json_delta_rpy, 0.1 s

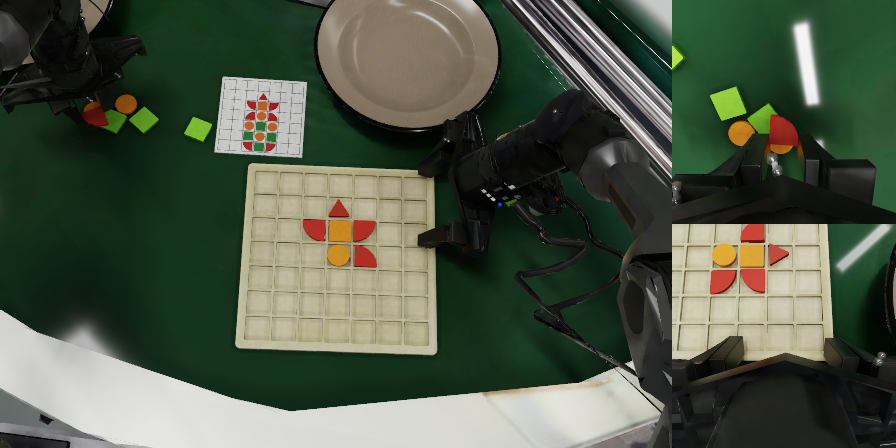R 368 -108 21, -5 51 -86, 100 10 0, 76. L 427 301 34, 2 0 -100, -61 80 -1, 23. Camera -7 -1 865, 37 0 -93, 12 -99 5

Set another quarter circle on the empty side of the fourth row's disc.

{"right": {"position": {"x": 0.0, "y": 0.0, "z": 0.3}}, "left": {"position": {"x": -0.4, "y": -9.2, "z": 0.8}, "rotation": {"roll": 0.2, "pitch": -0.1, "yaw": -4.0}, "grip": 0.14}}
